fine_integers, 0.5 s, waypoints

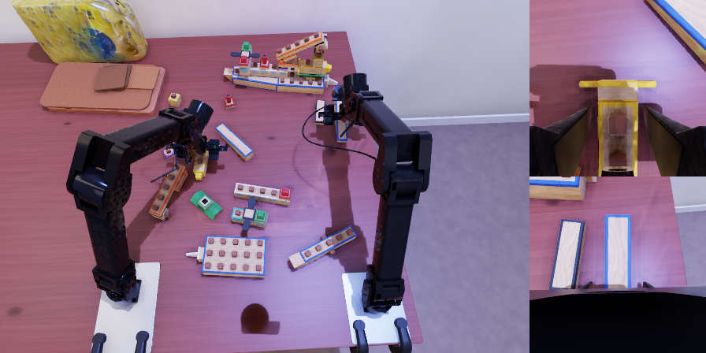R 542 -264 32, 49 0 -87, 0 -100 0, 61. L 398 171 20, 26 0 -97, -3 -100 -1, 49. Camera -110 -43 851, 47 2 -88, 4 -100 0
54164,-26353,3228,30362,-32,8005,6067,39842,17054,2022,-31132,454,-4073,4919

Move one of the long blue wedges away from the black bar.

55423,-26439,1344,30329,-19,8062,6190,39845,17062,2022,-31151,452,-4066,4916
